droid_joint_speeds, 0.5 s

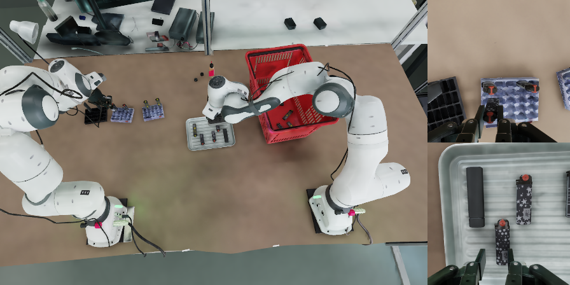R joints 12 53 42 -94 -45 128 -112, 453 -29 26, 0 -1 -100, -10 99 -1, 33. L joints 0 17 5 -130 -23 148 31, 548 564 87, 7 -19 -98, -10 -98 18, 20. Camera -175 15 1166, 41 -1 -91, -5 -100 -1

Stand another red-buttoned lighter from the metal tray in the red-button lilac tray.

[0.00, 0.00, 0.00, 0.00, -0.01, 0.00, 0.00, 0.62, 0.01, 0.01, 0.00, 0.00, -0.01, 0.01, 0.01, 1.00]
